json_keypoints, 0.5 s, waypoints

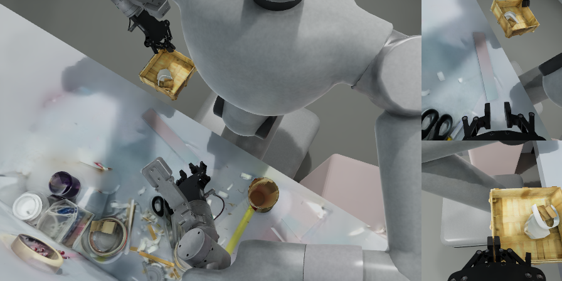R -63 -273 62, 2 71 -71, 100 -3 0, 2. L 223 -36 119, -54 -52 -67, -84 42 35, 21. Camera 356 102 952, -26 -15 -95, -50 86 0
{"right": {"points": [-65.5, -358.0, 146.3, -73.8, -272.6, 61.6, -51.9, -273.3, 61.7]}, "left": {"points": [286.9, 25.5, 198.8, 205.5, -27.9, 125.8, 239.7, -44.9, 111.4]}}

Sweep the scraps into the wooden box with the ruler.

{"right": {"points": [-55.0, -357.8, 162.4, -61.6, -273.0, 77.2, -41.6, -273.7, 77.3]}, "left": {"points": [299.3, 32.1, 221.8, 218.3, -22.1, 148.8, 253.4, -39.6, 134.8]}}
